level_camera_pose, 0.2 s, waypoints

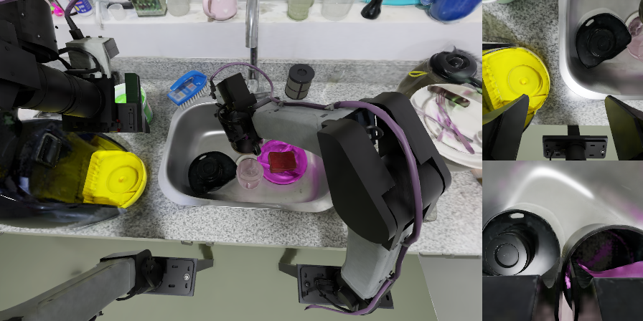R -43 532 353, -36 78 52, 84 3 54, 7. L -252 334 242, 2 86 52, 100 0 -4, 87. Camera 715, -2 90 43, 100 2 0
R489633338464578552584503554007 L437584310502586552600500496087

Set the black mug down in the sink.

R485629345465571561587500550000
